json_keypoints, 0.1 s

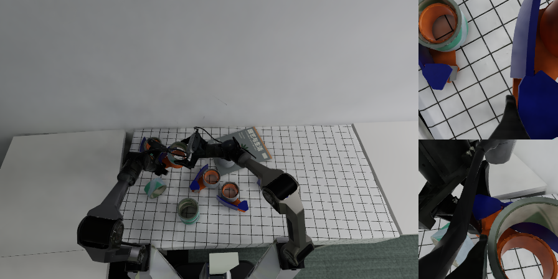R 375 135 204, 20 90 -38, 98 -22 -1, 90. L 337 235 157, 36 -10 -93, -50 -86 -11, 43. Camera -95 20 1066, 52 -1 -85, -1 -100 0
{"right": {"points": [351.2, 26.9, 249.4, 321.2, 147.4, 204.4, 429.0, 123.1, 203.2]}, "left": {"points": [292.8, 246.3, 267.8, 320.7, 207.8, 153.2, 352.4, 261.6, 160.1]}}

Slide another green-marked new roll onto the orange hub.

{"right": {"points": [350.7, 28.3, 240.9, 340.3, 143.9, 194.4, 408.3, 128.4, 193.1]}, "left": {"points": [292.8, 246.2, 268.0, 331.5, 226.0, 155.7, 341.6, 243.2, 157.9]}}
